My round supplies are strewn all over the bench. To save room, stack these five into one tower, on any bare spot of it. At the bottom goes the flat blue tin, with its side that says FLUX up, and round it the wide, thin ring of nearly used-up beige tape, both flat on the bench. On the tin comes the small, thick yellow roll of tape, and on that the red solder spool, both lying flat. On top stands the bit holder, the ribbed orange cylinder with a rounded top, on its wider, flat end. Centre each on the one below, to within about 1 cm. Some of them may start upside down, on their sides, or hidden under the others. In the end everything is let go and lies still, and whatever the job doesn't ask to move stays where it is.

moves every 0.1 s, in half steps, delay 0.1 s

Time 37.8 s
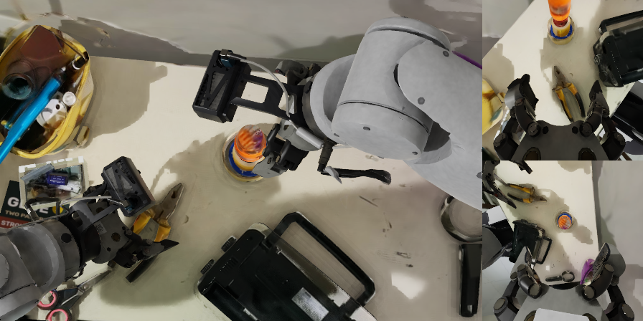C579 R505678297465593512532500595120e592632246 L466715276563566540554500416102e371636206

hold
hold
hold
hold
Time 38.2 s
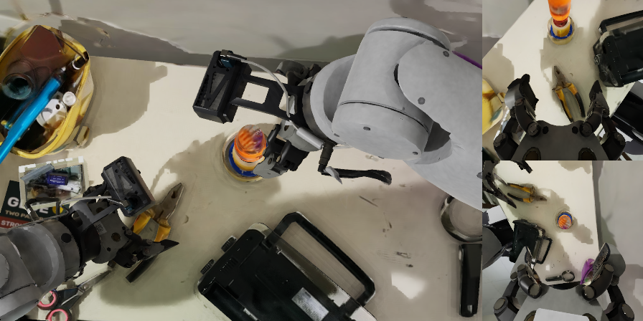C579 R505679296465593512532500595120e592632246 L466715276563566540554500416102e371636206

hold
hold
hold
hold
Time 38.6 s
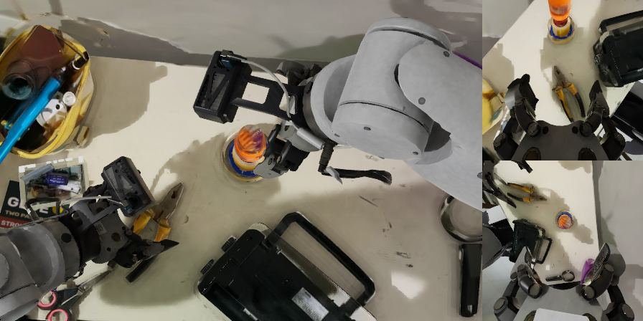C579 R505679296465593512532500595120e592632246 L466715276563566540554500416102e371636206

done
